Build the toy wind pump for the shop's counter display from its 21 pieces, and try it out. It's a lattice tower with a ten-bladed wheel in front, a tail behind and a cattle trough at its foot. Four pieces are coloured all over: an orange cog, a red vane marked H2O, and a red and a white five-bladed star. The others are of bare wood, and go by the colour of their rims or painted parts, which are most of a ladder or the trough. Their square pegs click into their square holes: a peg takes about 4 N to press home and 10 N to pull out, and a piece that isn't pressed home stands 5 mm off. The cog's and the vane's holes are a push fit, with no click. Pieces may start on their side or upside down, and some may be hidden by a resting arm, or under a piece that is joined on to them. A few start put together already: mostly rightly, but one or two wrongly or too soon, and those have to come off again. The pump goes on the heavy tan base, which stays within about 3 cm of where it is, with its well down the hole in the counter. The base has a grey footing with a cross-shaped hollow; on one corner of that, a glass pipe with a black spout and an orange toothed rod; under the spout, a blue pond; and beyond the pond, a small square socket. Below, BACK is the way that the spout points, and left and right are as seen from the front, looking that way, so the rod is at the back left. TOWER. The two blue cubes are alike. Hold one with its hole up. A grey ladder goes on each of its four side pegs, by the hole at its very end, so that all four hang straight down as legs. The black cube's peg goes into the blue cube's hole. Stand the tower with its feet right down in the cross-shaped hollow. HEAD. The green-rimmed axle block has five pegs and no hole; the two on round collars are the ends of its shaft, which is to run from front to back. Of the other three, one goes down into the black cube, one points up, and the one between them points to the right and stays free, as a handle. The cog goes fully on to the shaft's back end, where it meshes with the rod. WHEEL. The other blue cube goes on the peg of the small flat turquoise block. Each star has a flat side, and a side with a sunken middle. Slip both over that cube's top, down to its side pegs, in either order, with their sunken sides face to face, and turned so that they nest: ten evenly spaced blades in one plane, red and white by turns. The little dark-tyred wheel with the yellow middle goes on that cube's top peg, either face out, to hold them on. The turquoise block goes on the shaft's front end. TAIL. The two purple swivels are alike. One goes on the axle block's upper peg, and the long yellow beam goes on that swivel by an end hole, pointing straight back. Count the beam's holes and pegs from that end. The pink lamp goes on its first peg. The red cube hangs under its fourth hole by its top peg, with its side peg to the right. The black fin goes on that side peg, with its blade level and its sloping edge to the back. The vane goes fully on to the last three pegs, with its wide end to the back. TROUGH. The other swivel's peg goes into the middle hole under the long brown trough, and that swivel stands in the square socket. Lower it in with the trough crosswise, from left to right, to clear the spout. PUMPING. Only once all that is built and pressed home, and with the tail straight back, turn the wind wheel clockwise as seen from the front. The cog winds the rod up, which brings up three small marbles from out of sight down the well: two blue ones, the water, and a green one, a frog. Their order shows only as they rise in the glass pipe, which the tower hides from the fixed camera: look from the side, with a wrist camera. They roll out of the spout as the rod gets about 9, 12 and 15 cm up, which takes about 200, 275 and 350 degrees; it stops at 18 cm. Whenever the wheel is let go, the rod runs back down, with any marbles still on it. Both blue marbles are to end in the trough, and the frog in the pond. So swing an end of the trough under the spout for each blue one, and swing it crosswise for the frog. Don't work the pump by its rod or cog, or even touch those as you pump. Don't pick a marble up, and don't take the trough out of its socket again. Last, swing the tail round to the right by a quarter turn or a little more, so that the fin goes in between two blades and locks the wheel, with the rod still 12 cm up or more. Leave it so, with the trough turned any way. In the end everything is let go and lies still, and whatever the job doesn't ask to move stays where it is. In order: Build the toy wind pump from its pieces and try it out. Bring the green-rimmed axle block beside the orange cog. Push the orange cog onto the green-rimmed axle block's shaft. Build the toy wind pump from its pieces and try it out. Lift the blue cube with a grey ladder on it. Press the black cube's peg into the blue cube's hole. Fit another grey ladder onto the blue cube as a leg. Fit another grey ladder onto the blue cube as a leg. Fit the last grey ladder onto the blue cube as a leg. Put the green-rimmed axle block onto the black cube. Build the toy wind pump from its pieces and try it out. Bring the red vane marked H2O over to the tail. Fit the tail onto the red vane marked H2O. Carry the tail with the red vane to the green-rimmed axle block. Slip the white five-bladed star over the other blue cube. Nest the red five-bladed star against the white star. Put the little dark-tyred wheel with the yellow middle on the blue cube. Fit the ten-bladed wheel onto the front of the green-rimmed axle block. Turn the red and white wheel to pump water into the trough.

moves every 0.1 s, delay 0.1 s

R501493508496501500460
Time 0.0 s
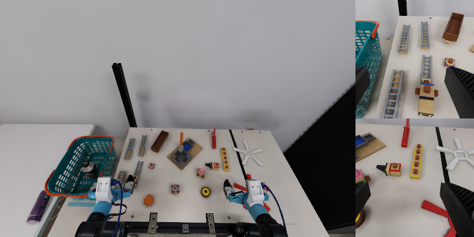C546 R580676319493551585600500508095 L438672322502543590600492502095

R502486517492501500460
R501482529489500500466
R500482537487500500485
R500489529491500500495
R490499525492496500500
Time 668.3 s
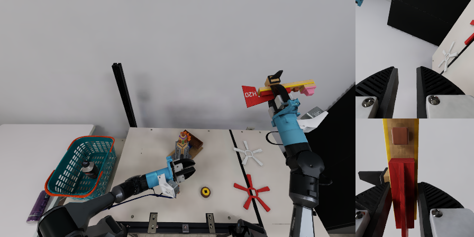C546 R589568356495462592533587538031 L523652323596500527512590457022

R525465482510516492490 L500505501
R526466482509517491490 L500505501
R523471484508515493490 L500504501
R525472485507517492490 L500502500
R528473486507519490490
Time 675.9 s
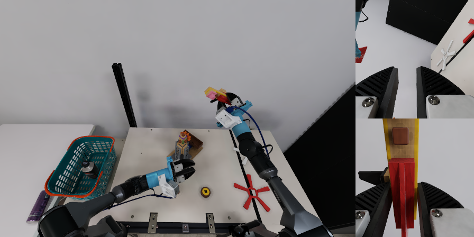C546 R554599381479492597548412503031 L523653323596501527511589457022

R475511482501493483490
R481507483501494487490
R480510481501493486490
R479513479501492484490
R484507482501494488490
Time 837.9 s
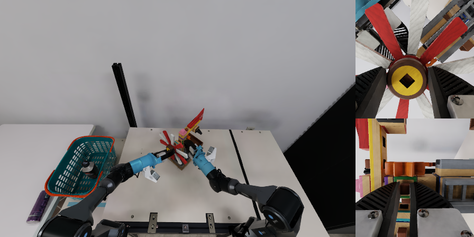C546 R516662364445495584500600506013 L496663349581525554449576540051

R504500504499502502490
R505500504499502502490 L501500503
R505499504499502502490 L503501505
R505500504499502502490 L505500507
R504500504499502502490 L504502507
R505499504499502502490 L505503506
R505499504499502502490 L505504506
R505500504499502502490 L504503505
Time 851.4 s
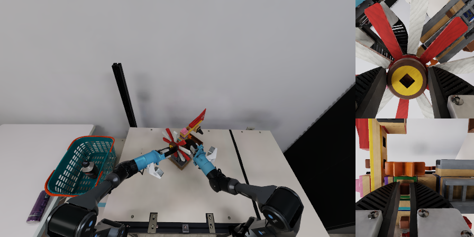C546 R518662365448495585498600504013 L499664354581523554451577540052

L501498499
L501498499
L502498498
L502497498
L501498498
L501498499
L501498499
L502498498
L501498498
L501498499
L501498499
L502498498
L502497498
L501498498
L501498499
L501497499
L501498498
L501498499
L502498499
L502498498
L502498498500501500518
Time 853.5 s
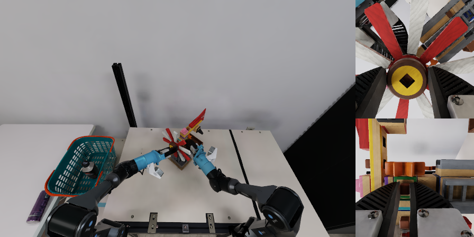C546 R518662365448495585498600505013 L499664354581523554451577540052

L501498499500500500518
L501498499500500500514
L500498499
L500498499
L501498499
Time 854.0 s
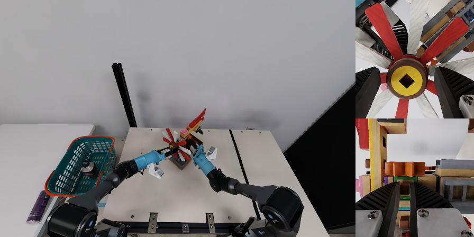C546 R518662365448495585498600505013 L500664354581523554451578540067

L500498499
L493497494
L486495490
L482495486
L483497485
L485499486
L488500488
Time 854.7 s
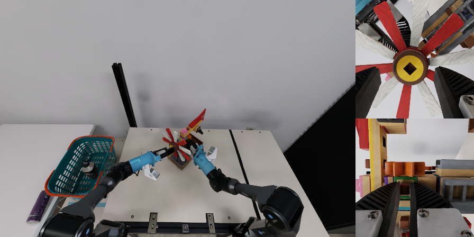C546 R518662365448495585498600505013 L494661350581522554452578541067

L491500490
L492501491
L492501492
L492501492
L492501492
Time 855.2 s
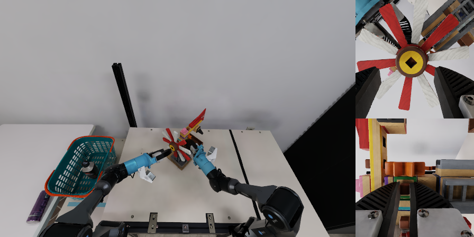C546 R518662365448495585498600505013 L490660348581522554452578541067

L494501494
L496502495
L498502496
L499502497
L499502498
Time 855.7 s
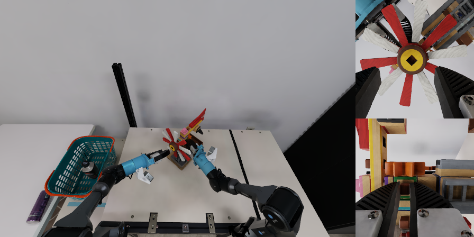C546 R518662365448495585498600505013 L489660346582522554452578541067

L499502498
L499503498
L499503498
L499502498
L499503498
L499503498
L499502498
L499502498
L499502498
L499502498
L499502498
L499502498
L499502499
L498502500
L498502501
L498502501
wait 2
R500500500500500499517
R500500500500500499517
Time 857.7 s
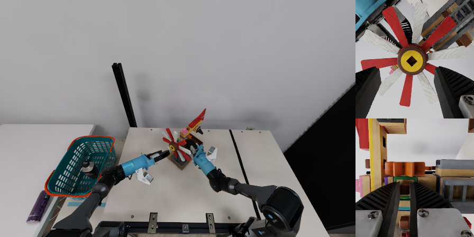C546 R518662365448495585498600505015 L489660346581523554452578540067

R500501500500500500513
R499506499
R499506499497500499500
R499506499497500499500
R499507499497499499500
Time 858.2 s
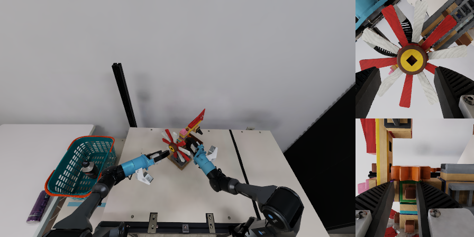C546 R518660366448493585498600508029 L489660346581523554452578540067

R503507492497499500500
R507507486497500500500
R507507486496500500500
R507508486496500499500
R505508487497499499500
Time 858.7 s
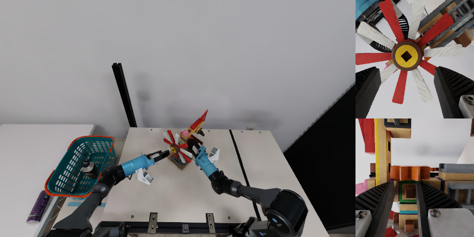C546 R521660363449493586498600508029 L489660346581523554452578540067

R504508487497499499500
R504508488497499499500
R503507488497499499500
R504507488496499500500
R503509490496499500500
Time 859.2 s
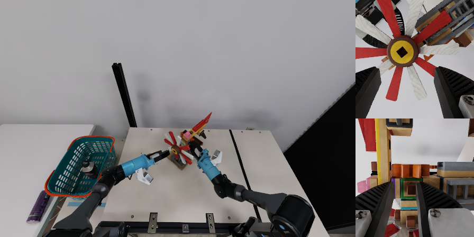C546 R523658359449490585497600510029 L489660346581523554452578540067

R502515491495499498500
R501518493494499498500
R500517494494499498500
R499517496494499498500
R499517496494499498500
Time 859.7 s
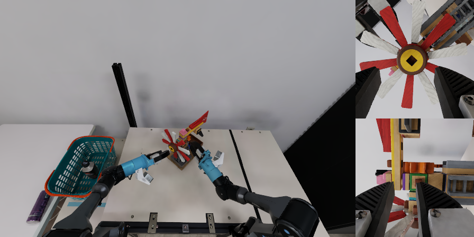C546 R524657358449489585497599510029 L489660346581523554452578540067

R498517496494499498500
R498517496494499498500
R498518496493499497500
R499518497493499497500
R499518497493499497500
R498519497493499497500
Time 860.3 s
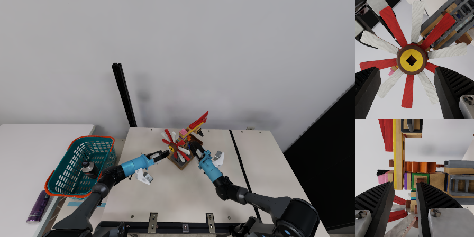C546 R524657357449489585496599511029 L489660346581523554452578540067

R498519497493499497500
R498520497493499497500
R498520497493499497500
R498519497493499497500
R498519497493499497500
R498520497493499497500
R498520497493499497500
R498519497493499497500
R498520497493499497500
R498520497493499497500
R498520497493499497500
R498520497493499497500
R498519497493499497500
R498518497494499497500
R499513498496499498500
R499509499497499499500
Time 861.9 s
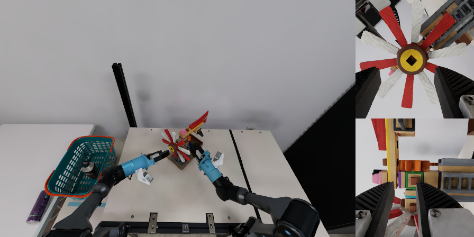C546 R524659357448492585497600508029 L489660346581523554452578540068

R499509499497500499500
R499509499497499499500
R505518505495502494500 L499495502497498496460
R511528511492505490500 L498490504494495491460
R518537516490507485500 L497486506491493486460
R523540520488509483500 L496483507489492483467
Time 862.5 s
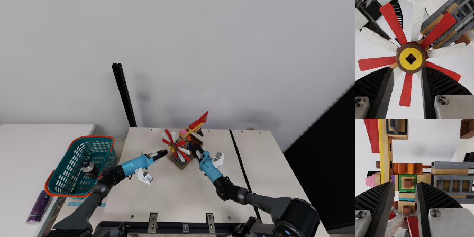C546 R527664359451500587505600503029 L488659347580521556455582534022

R519534517490507486500 L498486505491494486479
R521533515489507485500 L499487503490495485500
R524535515488507484500 L500487503489495484500
R521531512489506486500 L500489502491496486500
R523533510488505485500 L500489503490496485500
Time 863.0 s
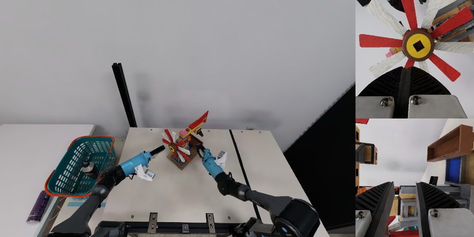C546 R537675364463520591524596488029 L487655349578515561469593518000

R527535509487504484500 L500489503489496483500
R523531507488503487500 L500490502490497486500
R524533505486502486500 L500490502490497484500
R526535504484502485500 L500490502488497483500
R521529503487501488500 L501492502491497486500
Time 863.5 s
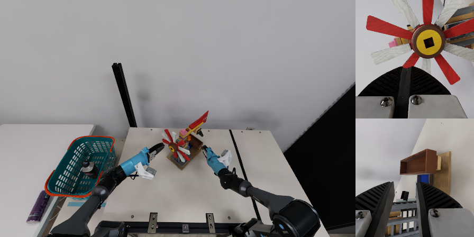C546 R547685367473540588540587473029 L487652350577510563486599502000

R521530499485499488500 L500492502489497484500
R523532498482497487500 L500492502488497482500
R522534496478494487500 L500491503486497479500
R519535493476491488500 L500491503485497478500
R511531491476488492500 L500492504485497478500
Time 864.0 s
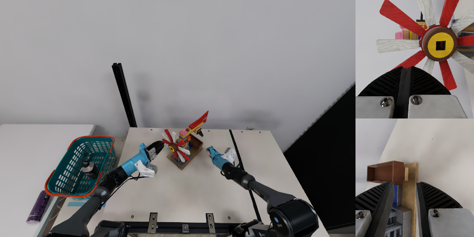C546 R557694366478562575554572457029 L487650351575504566508598485000

R504527490477485495500 L500494504484498478500
R493521492479483501500 L499494504484498478500
R486517493480481504500 L499496505484498477500
R478512495481480507500 L500497505484498477500
R473509497482480510500 L500498506484498477500
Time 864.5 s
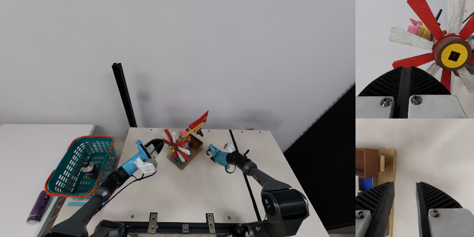C546 R556700366464579550566559454029 L487647352572498569535587466000

R468507498483481512500 L499500507483498478500
R465506499484481514500 L499501507483498478500
R463506499486482514500 L499502507483499478500
R465505498487484514500 L499502507485499478500
R475504496490489510500 L499502505489499484500
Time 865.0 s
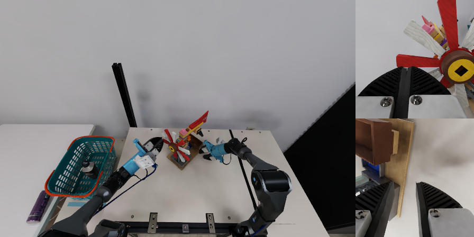C546 R544703370443577526567563460029 L486646355568494573558565451000

R483502495492493507500 L500501505489499483500
R488502494494495505500 L500500506488499481500
R491502495495496504500 L499501507485499478500
R493502494496497503500 L497502508485499477500
R495501494496498503500 L497503509485499477500
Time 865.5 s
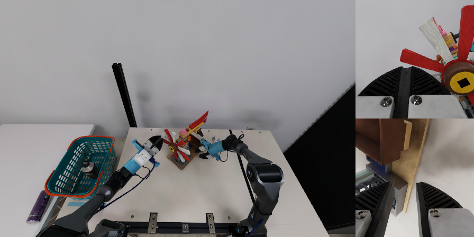C546 R540703370437575520566565461029 L485646357564491576573540444000

R495501494496498502500 L497502509485498477500
R495501494496498502500 L497500509486498477500
R496501494496499502500 L497500509487498478500
R497502494496499502500 L498500507491499483500
R496502493496499502500 L498499507492499484500
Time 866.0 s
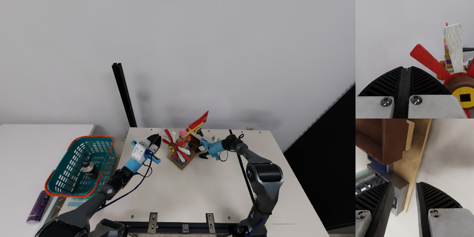C546 R540703371437575520566565462029 L483646361558489581582507443000

R496502493496499502500 L498498507493499484500
R496502493496499502500 L499497507494499485500
R496502493496499502500 L499496506495500487500
R496502493496499502500 L500495505496500489500
R497502494497499502500 L501494503498500492500
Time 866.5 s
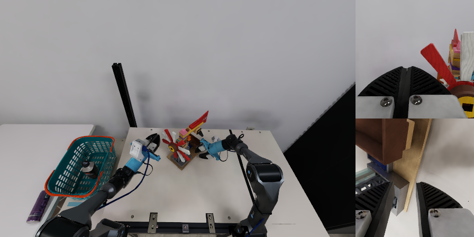C546 R539703370436575518565565462029 L481647363554489584583488445000

R498502496 L502493503500500495500
R499502498 L503494502501501497500
R500502498 L503494502
R500502498 L503494502
R500502498 L503494502
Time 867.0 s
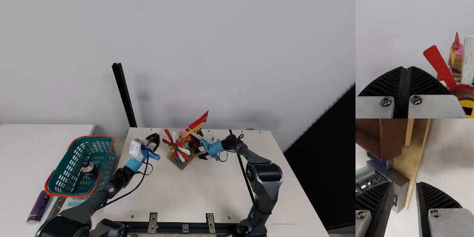C546 R539703370435574517565565461029 L481647363553489584583484446000

R500502498 L503494502
R500502498 L504493501
R500501498 L504493501
R500501498 L503493501
L503493502
L503493502
L503493501
L503492502
L503492502
L503493501
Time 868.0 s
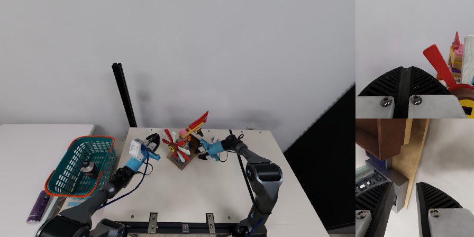C546 R539704369435574517565565461029 L481647363553489584583484446000

L503493501
L503493501
L503493502
L503493501
L503493501
L503493501
L502493501
L502493501
L503493501
L507493506502501498500
L510494512502502497500
L514494515502502497500
L515494516503502497500
L516489512503502497500
L515485508504502497500
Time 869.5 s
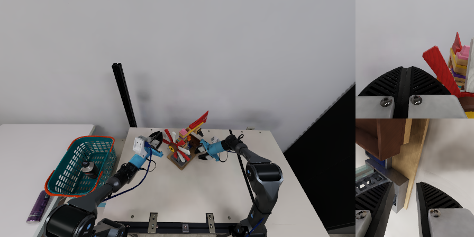C546 R539704369435574517565565461029 L485648368554488583581482444000

L517477498504504496500
L519473491504505495500
L522472484503507494500
L523470480503508493500
L525473477502509493500
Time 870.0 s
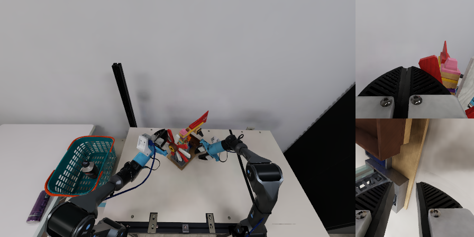C546 R539704369435574517565565461029 L493641365559483579576479438000

L527477476501509494500
L528482474499510494500
L528486474498511495500
L528491474497511495500
L529496474496511496500
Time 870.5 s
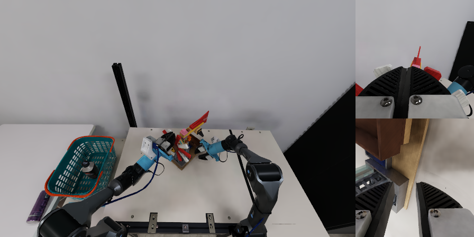C546 R539704369435574517565565461029 L503637355568481571566473430000

L529502474495511498500
L528507475495511499500
L525514476494510500500
L523518478494509501500
L517516484495507501500
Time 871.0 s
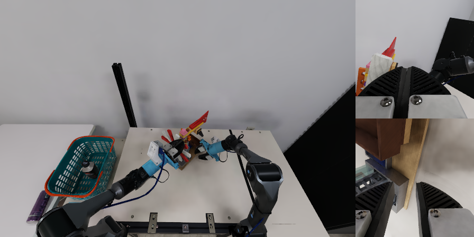C546 R539704369435574517565565461029 L513639345577485562555467423000

L513518489495505502500
L511519491495505502500
L511519491496505502500
L510517492496504502500
L509513493497503501500
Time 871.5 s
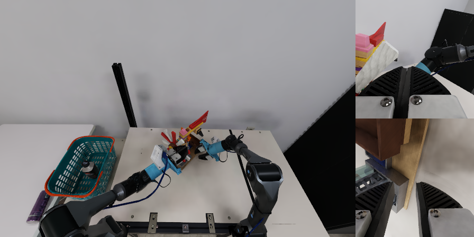C546 R539704369435574517565565461029 L516645342581490558552464422000

L507510494498503501500
L506510495498503501500
L505510495498502501500
L506510494498503501500
L505508495
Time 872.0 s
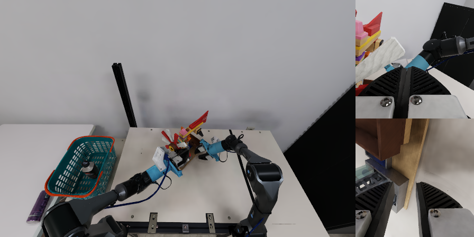C546 R539704369435574517565565461029 L518649341582493557551463422000

L504505496
L504503496
L503501497
L503501497
L503501497
L503501497
L503501497
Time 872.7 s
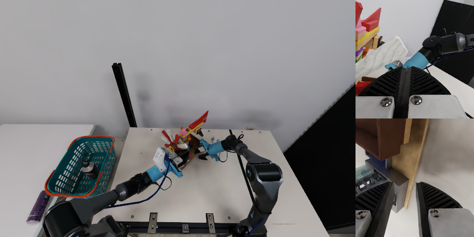C546 R539704369435574517565565461029 L518650341582494556550463422000

L503501497
L503501497
L502501497
L502501497
L502501498
L502501498
L502500498
L502500498
L502500498
L502500498
L502501498
L502500498
L501500498
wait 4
L502509498499501501500
